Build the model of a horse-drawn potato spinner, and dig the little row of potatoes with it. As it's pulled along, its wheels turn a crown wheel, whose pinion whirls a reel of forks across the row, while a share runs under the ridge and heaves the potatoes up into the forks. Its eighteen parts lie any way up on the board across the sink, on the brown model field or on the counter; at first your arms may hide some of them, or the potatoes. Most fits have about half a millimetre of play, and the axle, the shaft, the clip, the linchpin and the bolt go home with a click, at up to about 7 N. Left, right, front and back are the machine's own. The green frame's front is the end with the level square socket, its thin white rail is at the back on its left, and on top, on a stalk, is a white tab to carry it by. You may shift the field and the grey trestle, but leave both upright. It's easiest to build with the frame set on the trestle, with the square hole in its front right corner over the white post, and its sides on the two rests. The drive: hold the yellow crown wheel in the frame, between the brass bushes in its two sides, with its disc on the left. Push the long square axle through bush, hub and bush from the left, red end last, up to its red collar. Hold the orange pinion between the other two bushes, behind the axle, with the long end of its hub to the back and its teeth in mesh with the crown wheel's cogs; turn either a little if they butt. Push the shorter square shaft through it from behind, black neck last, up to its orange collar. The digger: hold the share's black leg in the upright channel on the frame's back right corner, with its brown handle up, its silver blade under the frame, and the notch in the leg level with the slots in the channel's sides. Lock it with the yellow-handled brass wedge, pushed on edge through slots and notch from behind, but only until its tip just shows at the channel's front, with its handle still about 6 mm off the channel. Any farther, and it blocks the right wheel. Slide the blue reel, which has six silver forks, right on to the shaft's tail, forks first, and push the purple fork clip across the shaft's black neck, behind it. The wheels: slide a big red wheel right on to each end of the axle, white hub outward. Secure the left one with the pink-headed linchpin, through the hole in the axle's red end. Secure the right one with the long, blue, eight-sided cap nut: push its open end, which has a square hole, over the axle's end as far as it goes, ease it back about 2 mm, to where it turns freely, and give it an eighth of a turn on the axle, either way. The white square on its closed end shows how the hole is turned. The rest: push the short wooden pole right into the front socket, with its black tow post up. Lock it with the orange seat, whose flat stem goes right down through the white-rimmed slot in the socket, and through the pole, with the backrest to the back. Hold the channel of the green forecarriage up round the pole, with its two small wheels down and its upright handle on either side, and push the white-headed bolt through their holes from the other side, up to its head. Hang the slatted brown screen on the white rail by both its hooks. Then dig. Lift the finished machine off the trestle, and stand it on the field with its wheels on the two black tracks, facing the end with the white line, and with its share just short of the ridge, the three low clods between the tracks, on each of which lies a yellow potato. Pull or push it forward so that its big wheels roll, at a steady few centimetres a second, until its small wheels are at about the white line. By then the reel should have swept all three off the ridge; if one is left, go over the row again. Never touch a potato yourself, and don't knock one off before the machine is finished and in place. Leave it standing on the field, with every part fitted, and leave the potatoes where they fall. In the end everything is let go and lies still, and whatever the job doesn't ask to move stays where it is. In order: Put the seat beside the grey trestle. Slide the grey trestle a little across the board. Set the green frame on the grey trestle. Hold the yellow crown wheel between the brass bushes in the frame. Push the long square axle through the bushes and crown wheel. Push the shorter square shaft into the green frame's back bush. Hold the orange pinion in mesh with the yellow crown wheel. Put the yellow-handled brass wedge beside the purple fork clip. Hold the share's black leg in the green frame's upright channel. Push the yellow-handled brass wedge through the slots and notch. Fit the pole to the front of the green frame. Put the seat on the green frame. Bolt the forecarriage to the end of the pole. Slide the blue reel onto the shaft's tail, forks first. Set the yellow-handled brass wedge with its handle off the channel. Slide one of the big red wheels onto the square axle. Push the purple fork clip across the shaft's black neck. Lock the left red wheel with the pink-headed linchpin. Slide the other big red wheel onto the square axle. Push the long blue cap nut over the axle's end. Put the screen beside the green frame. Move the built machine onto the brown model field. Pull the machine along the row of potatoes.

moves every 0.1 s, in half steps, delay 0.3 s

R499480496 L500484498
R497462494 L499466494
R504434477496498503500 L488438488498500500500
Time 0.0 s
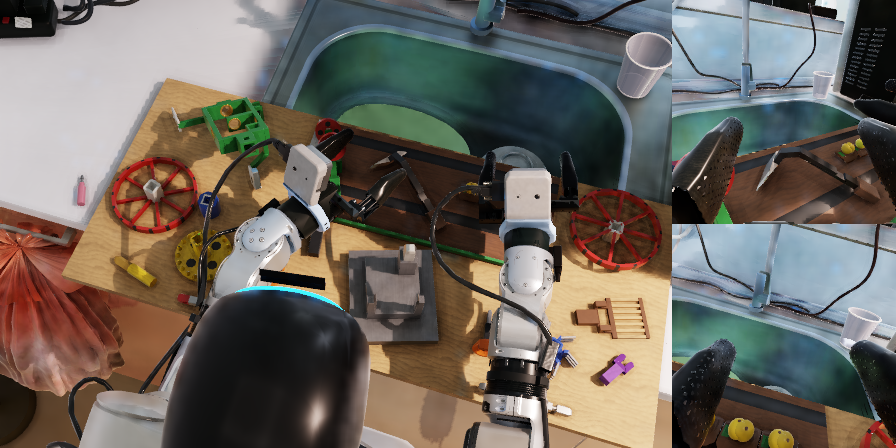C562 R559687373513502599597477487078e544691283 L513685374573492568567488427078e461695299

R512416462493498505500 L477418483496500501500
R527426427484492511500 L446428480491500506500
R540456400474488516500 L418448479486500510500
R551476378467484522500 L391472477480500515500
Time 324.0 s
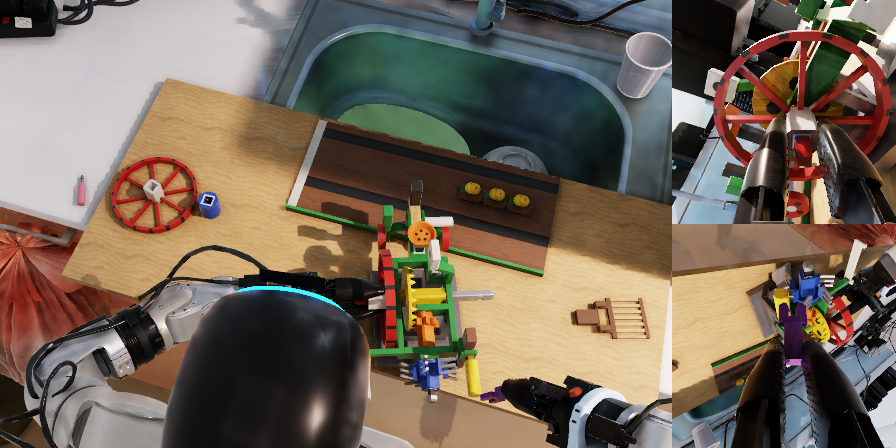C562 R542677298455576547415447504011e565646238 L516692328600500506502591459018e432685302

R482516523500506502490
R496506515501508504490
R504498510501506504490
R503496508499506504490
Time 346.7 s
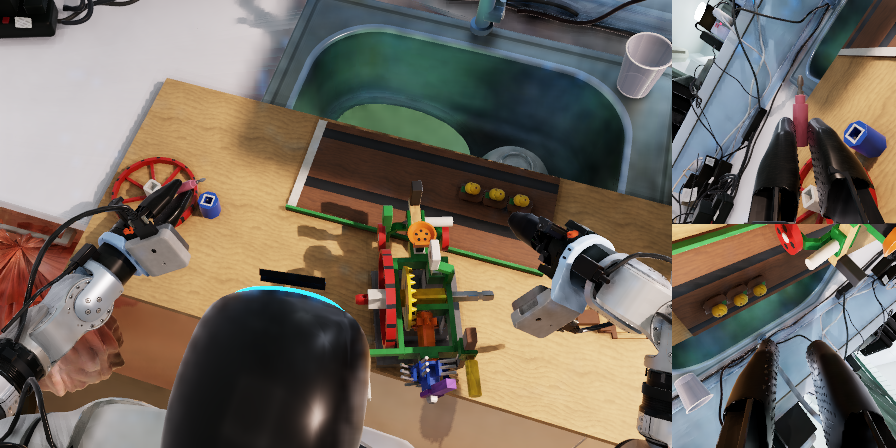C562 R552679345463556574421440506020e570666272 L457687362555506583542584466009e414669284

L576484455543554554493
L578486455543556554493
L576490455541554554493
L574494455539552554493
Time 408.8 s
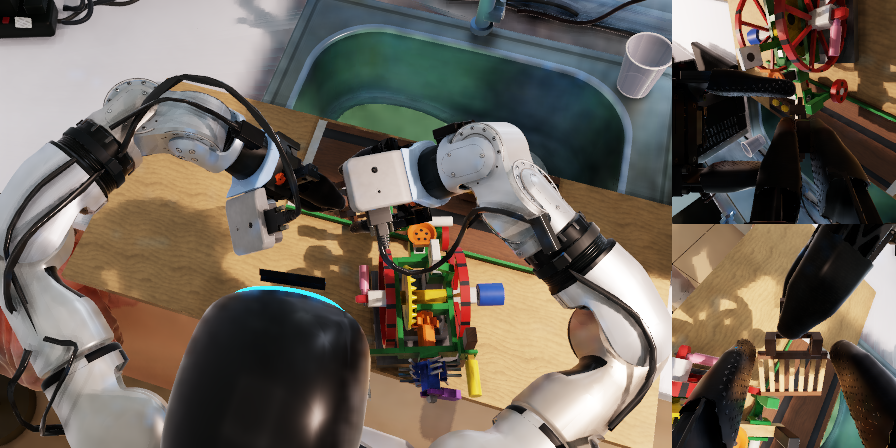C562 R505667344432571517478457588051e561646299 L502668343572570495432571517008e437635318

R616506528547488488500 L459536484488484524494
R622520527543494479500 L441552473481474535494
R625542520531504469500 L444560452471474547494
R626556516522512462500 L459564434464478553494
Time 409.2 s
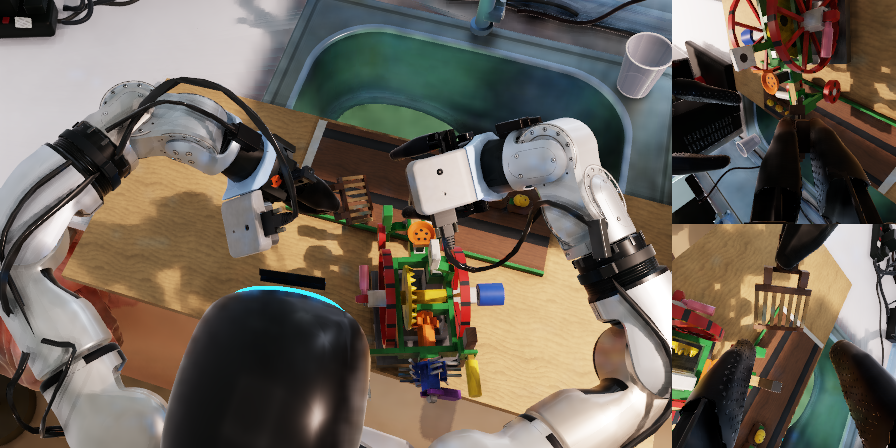C562 R520663347431567527474442577051e566647294 L500669342569572496429569514008e436635317

R623564510515516457500 L497548409453490550494
R625566510515516455500 L525536391445498548494
R625566494518516448500 L543518379443508548494
R624568478521514442500 L547508377446512551494
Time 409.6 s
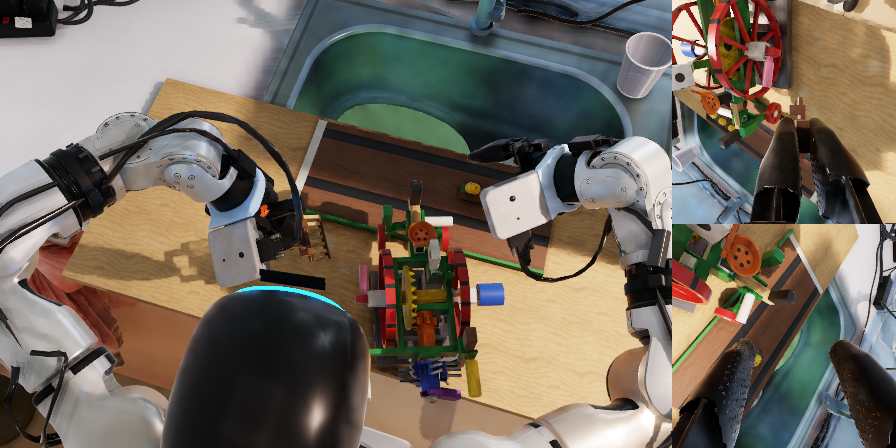C562 R542670351445573541464435567051e568649289 L491677334548587492412548495008e434632314

R578544479514508459500 L545508391455514548494
R525516494507498481500 L544508408464512540494
L538518447478506524494
L534526474488500512494
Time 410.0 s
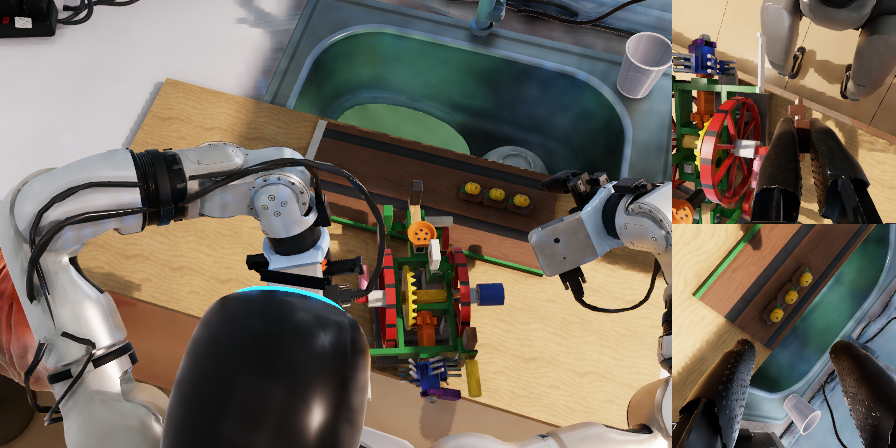C562 R563681350471580553454440565051e571649283 L498680316522591465402520491008e445628318

L521520494497498505494
L510510500
L503502504
R500504498
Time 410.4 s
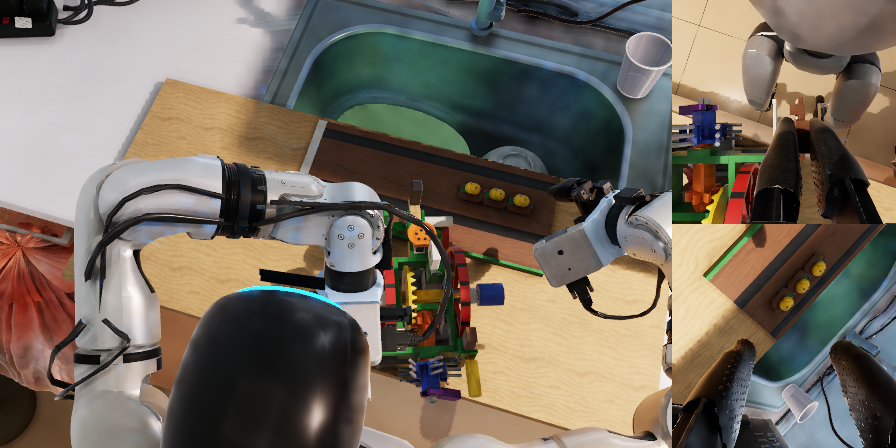C562 R566682349477580555448442563051e571648281 L505684303502586449400500497008e460629321

hold
hold
hold
hold
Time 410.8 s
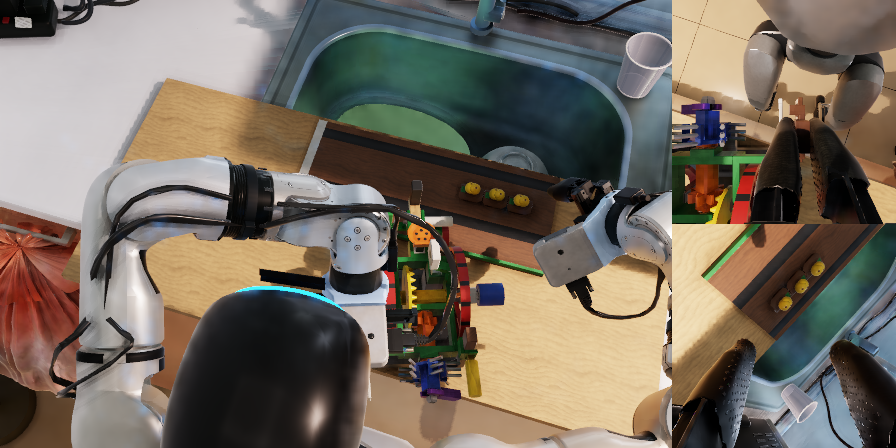C562 R566682349477580555448442563051e571648281 L506684303502586449400500496008e462629322

L502504500
L504504499
L508506501500498502494
L512506502
L510504500
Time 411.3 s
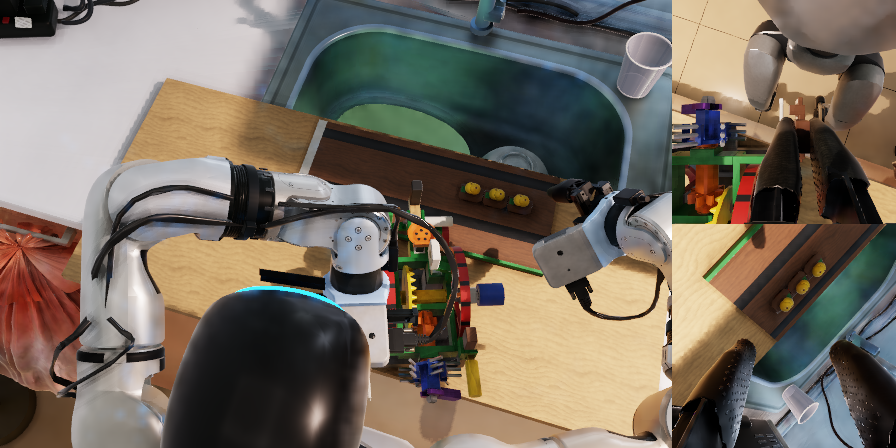C562 R566683349477580555448442563051e571648281 L506685303502586449400500496008e462629322

L510502500
L512504500
L510502500
L506500501
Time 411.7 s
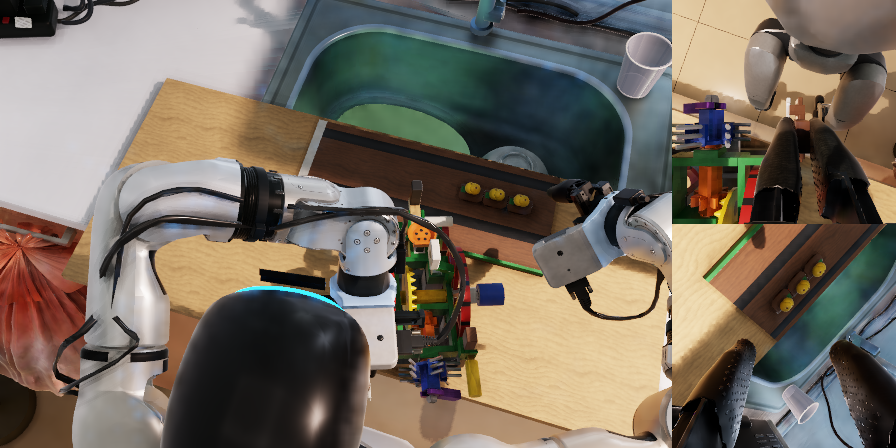C562 R566683349477580555448442563051e571648281 L508686303501586450400499496008e464630322

hold
hold
hold
L500500500
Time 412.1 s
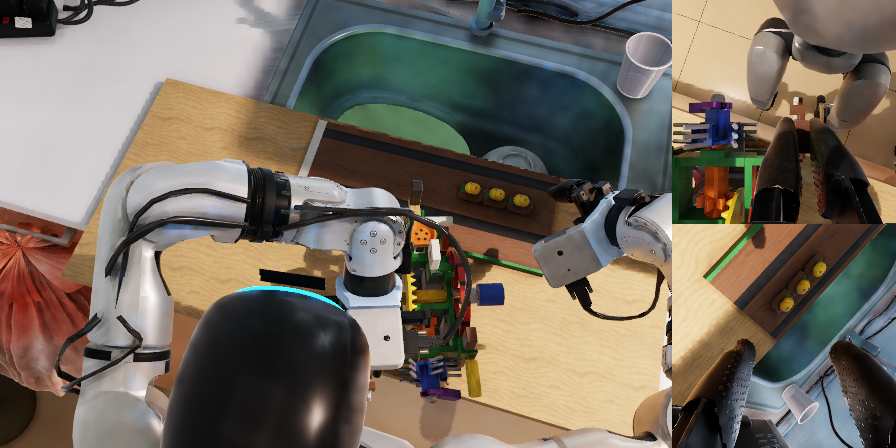C562 R566683349477580555448442563051e571648281 L509686303501586450400499495008e465631322

hold
L500502500498500502494
L500504502
L500506502
L500506502
L500508502
L500510502
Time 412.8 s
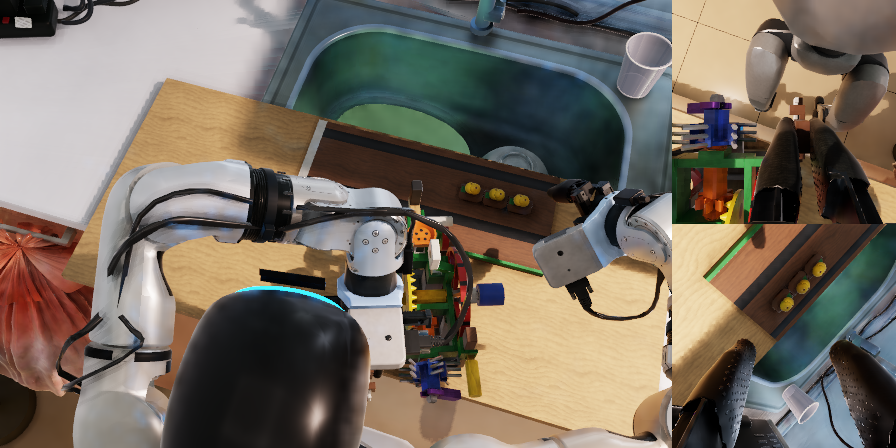C562 R566683349477580555448442563051e571648281 L509687303500586449400498495008e465631322

L500512502
L501514504
L501510504
L501506504
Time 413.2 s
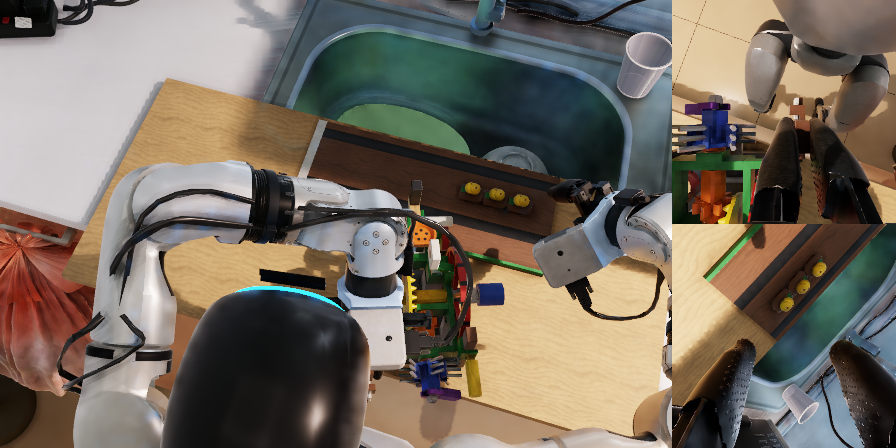C562 R566683349477580555448442563051e571648281 L509687303500585448400497495008e466632322

L501504504
L501504504
L500504502
hold
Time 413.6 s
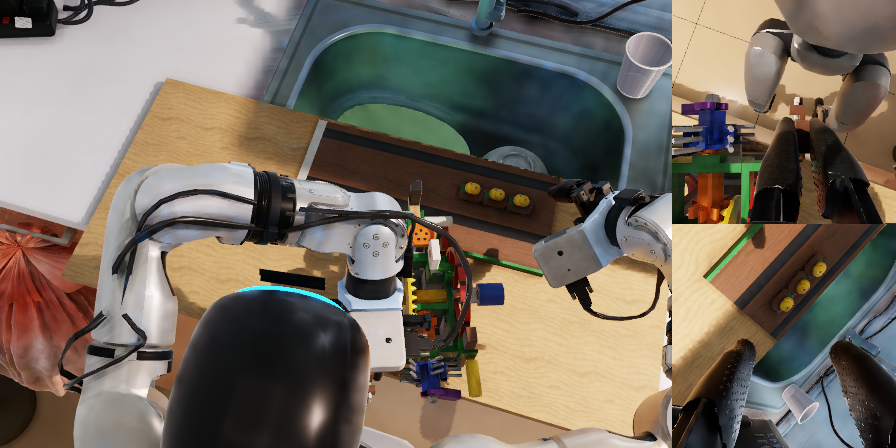C562 R566683349477580555448442563051e571648281 L509689303500585448400497495008e466633323

hold
hold
hold
L500500500
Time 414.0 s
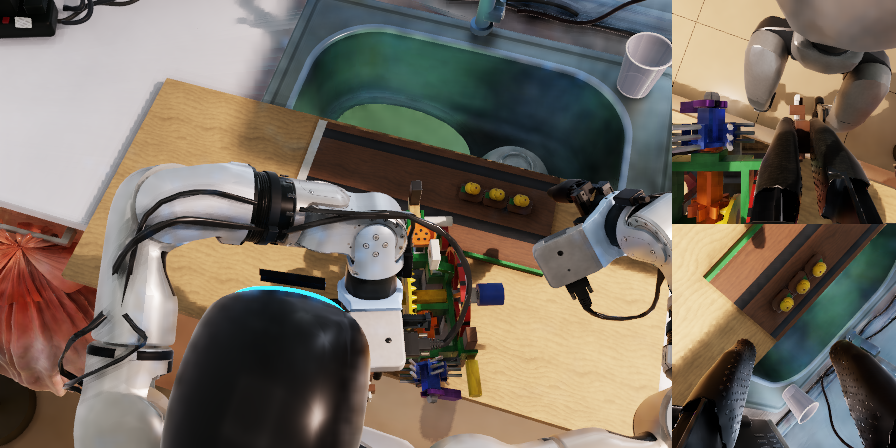C562 R566683349477580555448442563051e571648281 L509689303500586449400497495008e466633323

L502498498
L502498498498500500516
L500498498498500500516
L500498498498500500511
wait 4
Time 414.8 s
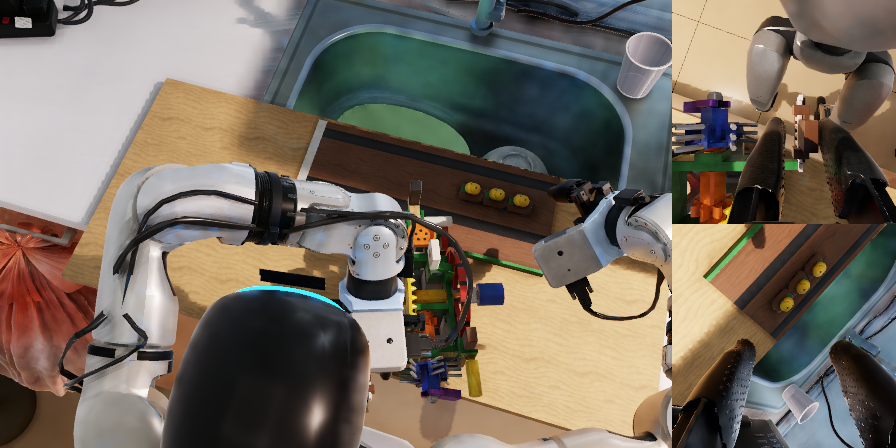C562 R566683349477580555448442563051e571648281 L510689303501586449400498495022e466633323

L499490504
L498482511
L499464520498496498500
L501450528497494496500
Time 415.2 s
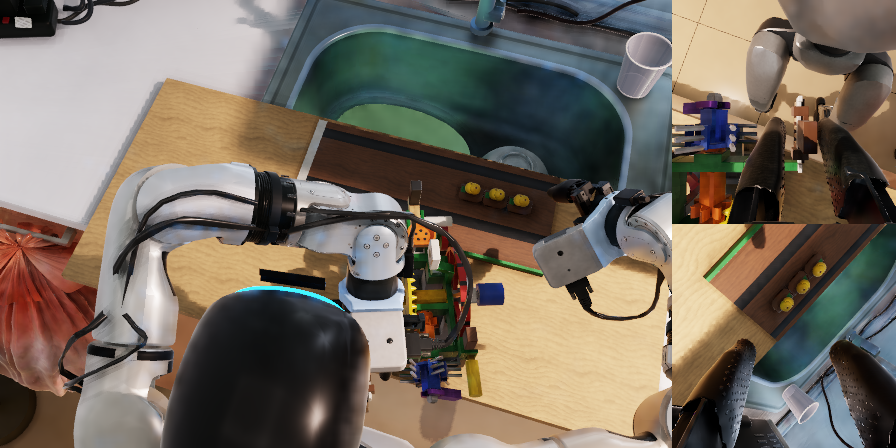C562 R566683349477580555448442563051e571648281 L510689303501586448400498495022e466633323

L508446535490478489500
L514450536485464484500
L519458540476446478500
L523466539471436474500
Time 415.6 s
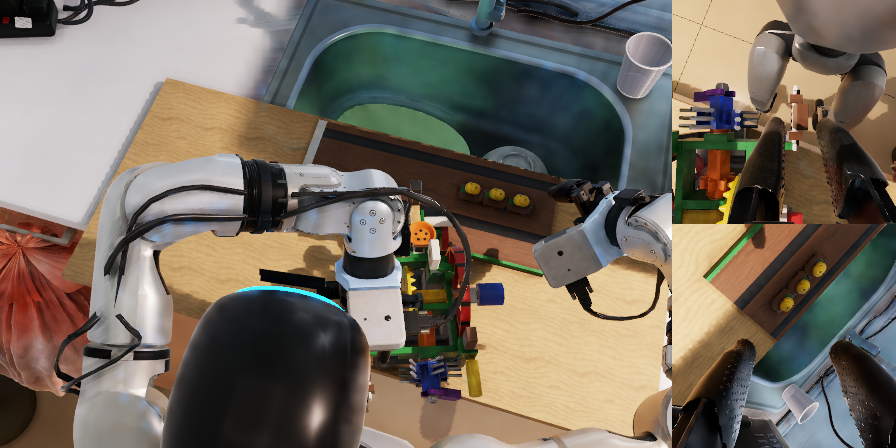C562 R566683349477580555448442563051e571648281 L509683306503584446400499492022e463632323

L526476544471430470525e445508499
L525484542473432470525e449510496
L524494547473430470512
L524498549475430470500
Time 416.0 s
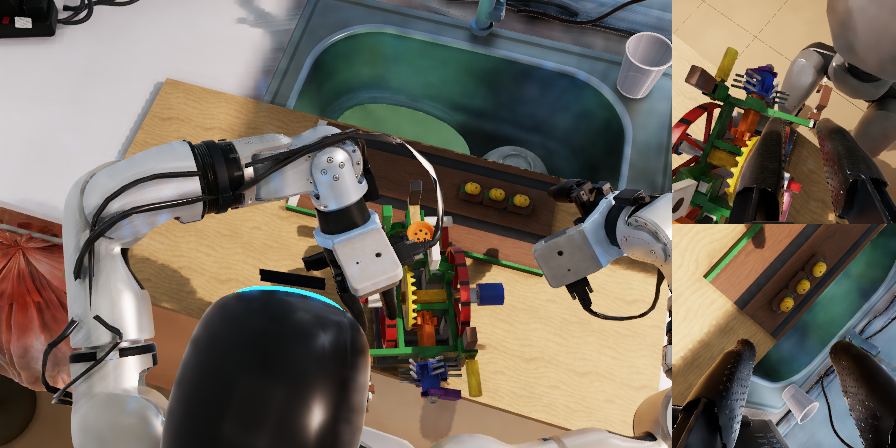C562 R566683349477580555448442563051e571648281 L513676314534574441410509458028e455633323

L524498547475430470500
L522498545475430470500
L518500538475430470500
L517500530475432472500
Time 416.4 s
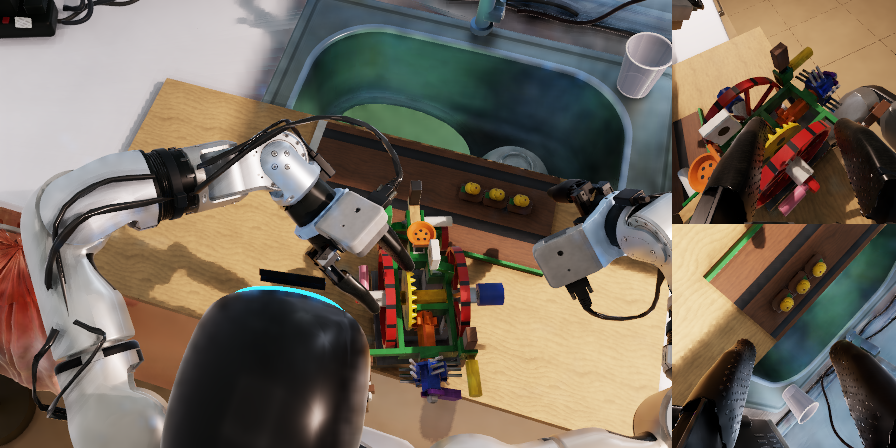C562 R566683349477580555448442563051e571648281 L517674323571554455439514422046e445636322

L513500518475436474500
L512500512475440474500
L507498505485464484500
L506496497495486493500
